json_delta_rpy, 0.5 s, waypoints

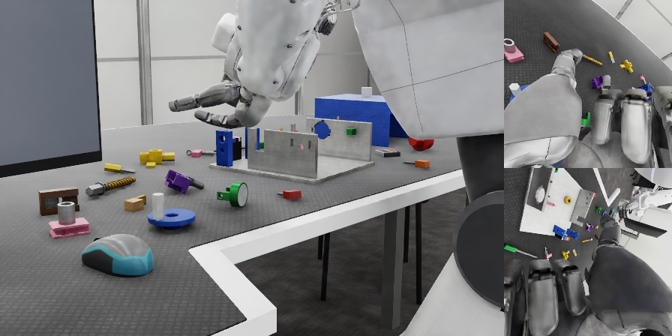R 460 -213 266, -51 41 -76, -86 -15 50, 96, tips -67 -43 196, -66 -157 195, -28 -79 94, -8 -80 88, 11 -86 81. L 297 321 162, 97 25 -5, 23 -94 -26, 53, tips -54 69 193, -55 135 194, -26 85 90, -5 87 85, 13 92 75. Camera -397 926 251, 67 -72 -20, -73 -68 0

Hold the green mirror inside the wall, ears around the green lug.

{"right": {"position": {"x": 0.0, "y": 0.1, "z": 0.0}, "rotation": {"roll": 0.0, "pitch": 0.0, "yaw": 0.1}}, "left": {"position": {"x": -69.2, "y": -69.4, "z": -120.9}, "rotation": {"roll": -20.1, "pitch": 12.3, "yaw": 3.8}, "grip": 0.56}}
